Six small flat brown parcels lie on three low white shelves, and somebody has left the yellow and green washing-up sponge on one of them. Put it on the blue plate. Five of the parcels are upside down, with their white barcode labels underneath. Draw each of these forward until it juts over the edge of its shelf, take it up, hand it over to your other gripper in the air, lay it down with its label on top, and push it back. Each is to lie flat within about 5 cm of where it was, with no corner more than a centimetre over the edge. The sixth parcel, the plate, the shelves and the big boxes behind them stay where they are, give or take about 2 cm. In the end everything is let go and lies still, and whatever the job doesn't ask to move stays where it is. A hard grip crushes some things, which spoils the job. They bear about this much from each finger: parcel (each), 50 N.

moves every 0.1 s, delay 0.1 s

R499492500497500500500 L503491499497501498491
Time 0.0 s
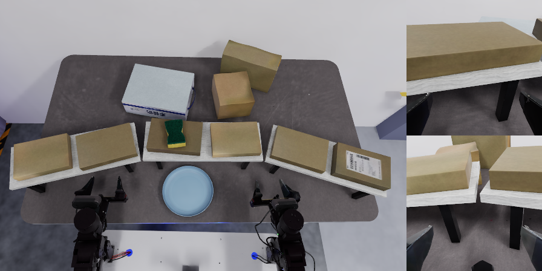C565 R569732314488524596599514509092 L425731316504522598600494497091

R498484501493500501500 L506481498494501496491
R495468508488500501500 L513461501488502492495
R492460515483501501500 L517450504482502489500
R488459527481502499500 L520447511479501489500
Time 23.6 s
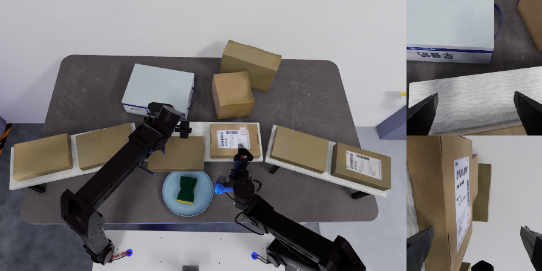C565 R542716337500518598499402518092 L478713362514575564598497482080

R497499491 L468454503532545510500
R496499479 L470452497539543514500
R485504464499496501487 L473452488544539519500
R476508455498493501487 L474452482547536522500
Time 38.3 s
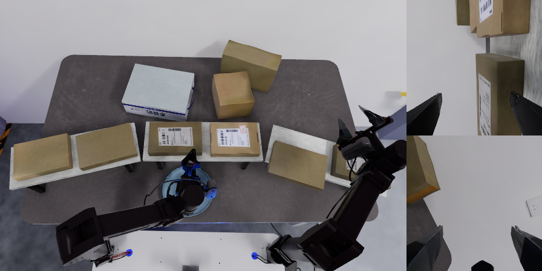C565 R623674352473504596535407514072 L506715332518521596499598479072

R496486479515488471500 L576505487502521498500
R496494489508493484500 L575506484502522498500
R497500496502497494500 L574507480503522498500
R498501498 L574509478503521498500
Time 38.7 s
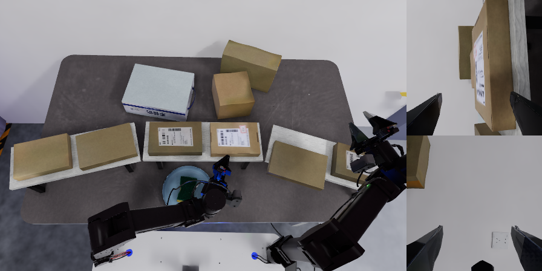C565 R623668345462499592500400499072 L534717327543517588497598482072

R498502499 L573512474504521498500
L571514472505522498500
L567515475505520499500
L564515478505518499500
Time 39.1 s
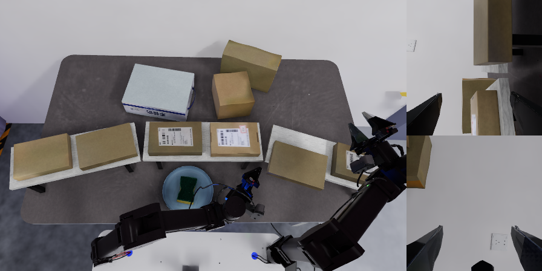C565 R623668345461499592499400499072 L562721317566511575497599488072

L545512486503513499500
L528511493502508500500
L513506498501504501500
L506505499
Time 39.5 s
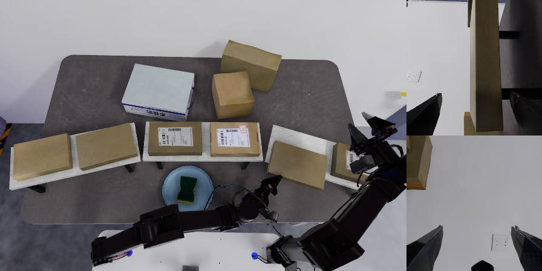C565 R623668345461499592500400499072 L577724313576507565498600493072

L503505499
L502506500
L502507500
L502507500
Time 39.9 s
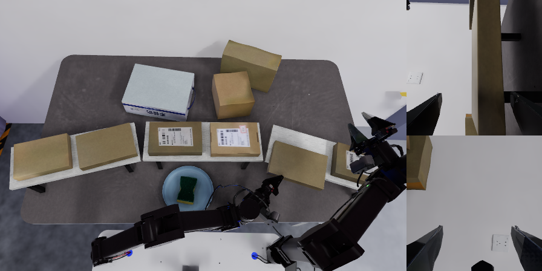C565 R623668345461499592500400499072 L578724313576506565498600493072

L501506500
L500503500
hold
hold
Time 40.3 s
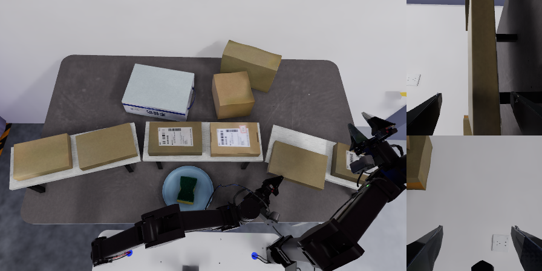C565 R623668345461499592500400499072 L578725313577507564496600493072

L505501503
L509501506
L517501513501500500500
L524501518
L524503518501500500500
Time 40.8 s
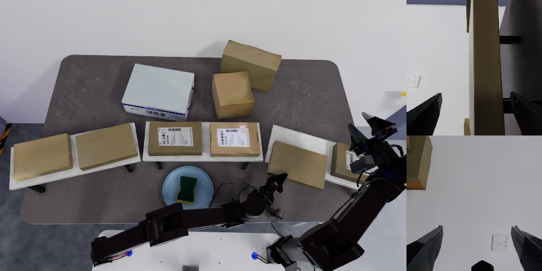C565 R623668345461499592500400499072 L584725316577506564497600494072

L522504516
L514503509501500501460
L507502504501500501460
L503500500500500500462
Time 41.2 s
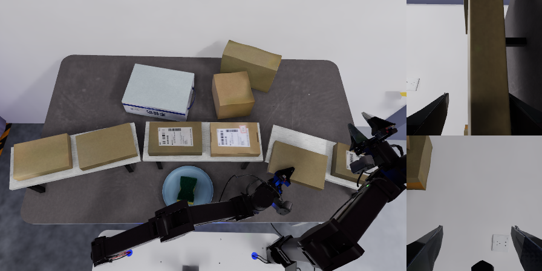C565 R623668345461499592500400499072 L591726322576506564497600495048

L501498499500500500480
L499486500500500499489
L498476500499500499491
L488457504494502494491
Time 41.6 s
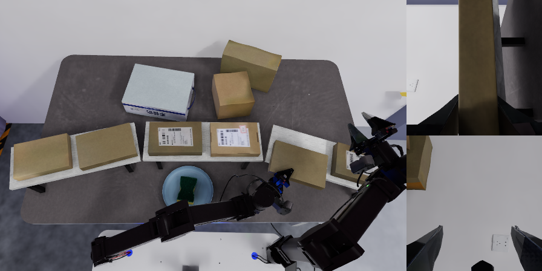C565 R623668345461499592500400499072 L591726322576508564495600494029

L478440509490503488491
L464431518481504479490
L454436523473504475490
R489501503500497500500 L447447522465506472490
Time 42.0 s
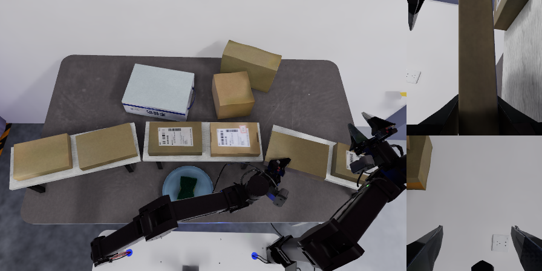C565 R623668345461499592500400499072 L581707326580507560508597478029

R478502505500495500500 L444453519460508469490
R454506506500490501500 L440459513455509467490
R438509506500487501500 L437462509451510466490
R430509503501485500500 L435469502446510466490
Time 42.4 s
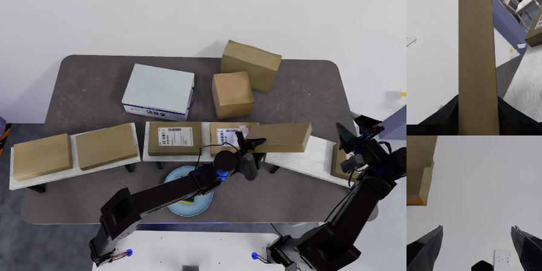C565 R610670346451499587500400499072 L558692335586506551536565433029

R430509499501485500500 L434474497443510466490
R430511493501485500500 L435482490441510468490
R430512488500485500500 L437487485440510469490
R432514482500485500500 L441493480439510471490
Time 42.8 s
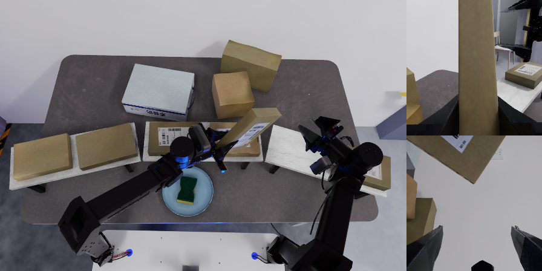C565 R581674345433499574501400499072 L531685336592503540540487409029

R434515477500485500500 L444496477438510472490
R437517471500484500500 L448500473438509474490
R439517467501484500500 L450502471438509476490
R443519462501484500500 L459503473446508480490
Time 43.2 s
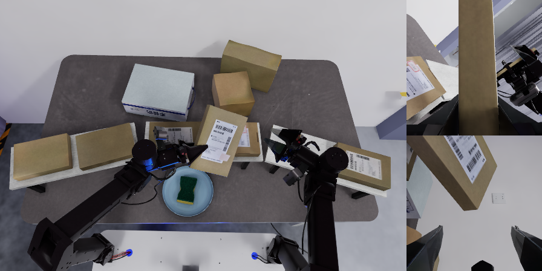C565 R554680334417499556501400500072 L509688328595501530517416449029

R446520458501484499500 L467503476453507484490
R456518460501485499500 L481499483472505489490
R465516464501487500500 L492495490487503494490
R481510479500493500500 L497492495498501497490
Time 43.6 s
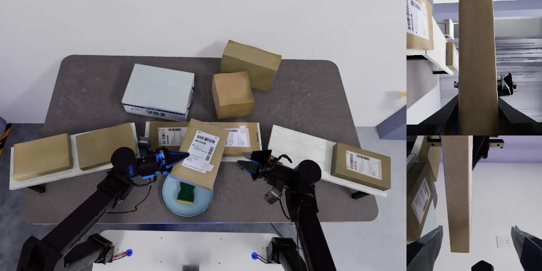C565 R534687318407499536501400499072 L498692321597500524500400500029

R492503492 L498492497
R498501499 L499493498503500498490
L499494498503500498490
L499493498503500499490
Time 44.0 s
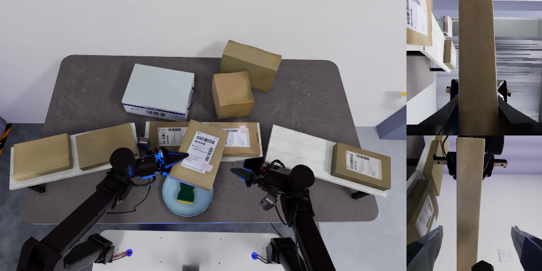C565 R530689314405499531501400499072 L498691321597499524499400502029

L499494498
L500497499
L500498500
L500498500
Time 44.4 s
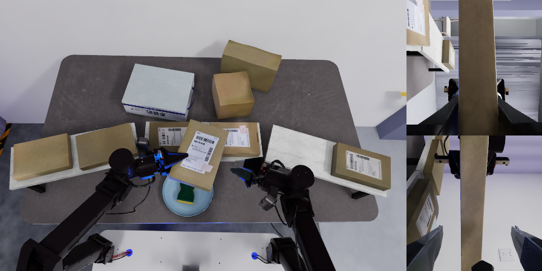C565 R530689314405499532501400499072 L498690320597498524498400501029

L500498500
hold
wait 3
R495500502
R490500504
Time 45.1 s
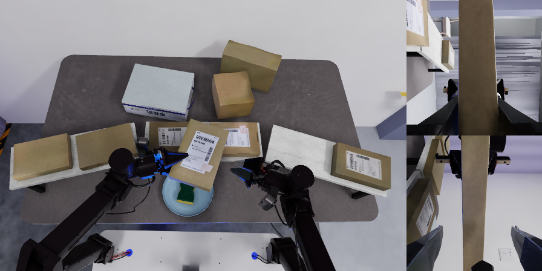C565 R530689314405499532501400499072 L498690320597498524498400500029

R481499509
R473497512501500501500
R471497514
R473497513
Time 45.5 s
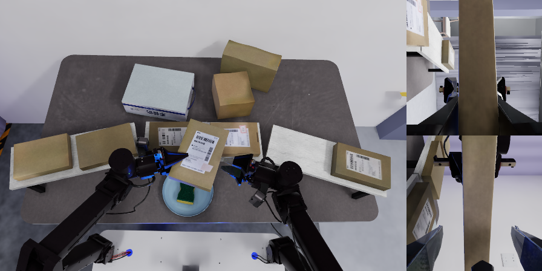C565 R522690317405499531501400500072 L498690320597498524498400500029

R482496509500500501460
R490497506500500501460
R496496503500500501462
R499497502500501501481
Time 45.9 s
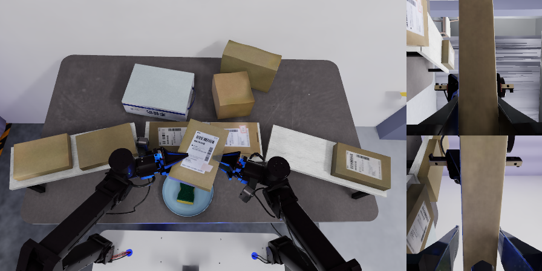C565 R515690320405499530501400500034 L498690320597498524498400500029

R499498501500500501490
R500498501500500501491
R500498501500500501491 L499500499500500500540
R500498500500500501491 L498500499500501500540
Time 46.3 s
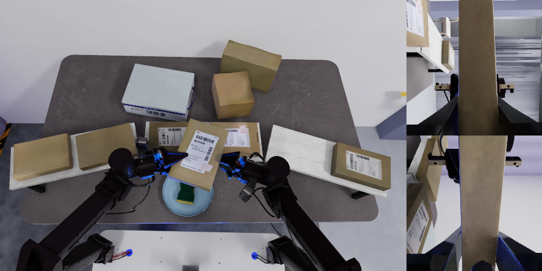C565 R515690320405498531501400500029 L498689320597498524498400500034

R507496506500505500490 L484502496499500500532
R515495511499510500490 L470504494498500500512
R537495522497523499490 L461504492499497502524
R555494531495533498490 L459505491500494504521
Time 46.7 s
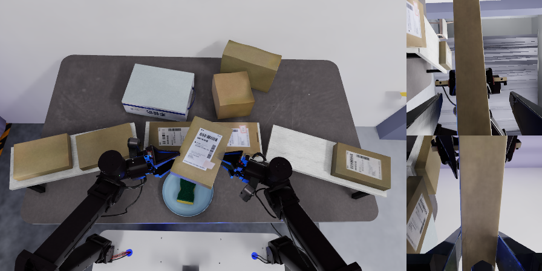C565 R519689322408499539502400501029 L490687319597496525497400497076

R568498530493539497490 L458507509505485511511
R573502524492540497490 L457510528509476516500
R576505513492540497490 L451515544510472521500
R577507506492540497490 L445518550511471525500
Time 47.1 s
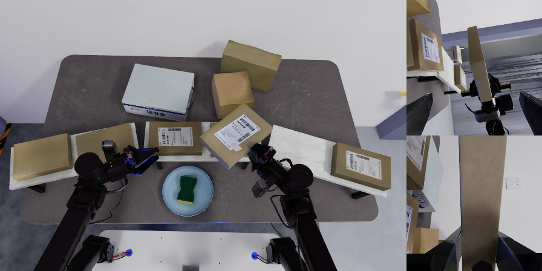C565 R545688332438506579500400508029 L473687324589504545511402487091

R576512496492540497490 L439521548508474527500
R576515489493539497490 L436522543506476528500
R573522483493538497490 L433523535503479529500
R570526479493537497490 L430523529500481530500
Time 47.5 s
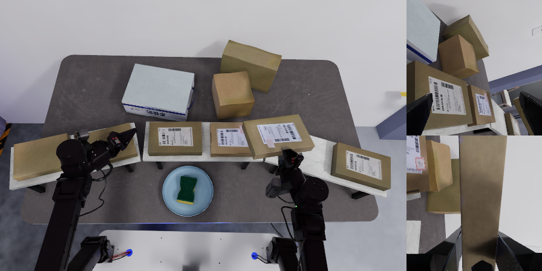C565 R574692330487516598502401516029 L449692342564522573548413484091

R556533482495532497490 L428524521497483530500
R544536487496526497490 L427525515495485530500
R525524494499515498490 L426527507491487529500
R512507499503507499490 L425527502489489528500
